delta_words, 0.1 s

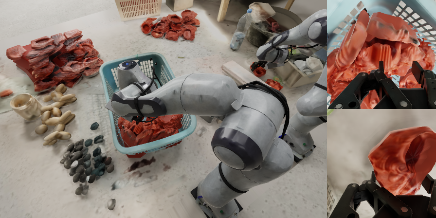R 739 1009 1074, -4 98 20, -96 2 -27, 77. L -155 793 478, -6 99 -9, -86 -1 52, 52. Camera 1035, 0 82 57, 100 0 0

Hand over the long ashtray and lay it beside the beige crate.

R left 2 down 16 away 5 ccw 2 close 40 L left 5 down 4 near 2 tipnear 1 cw 3 tipleft 1 open 1
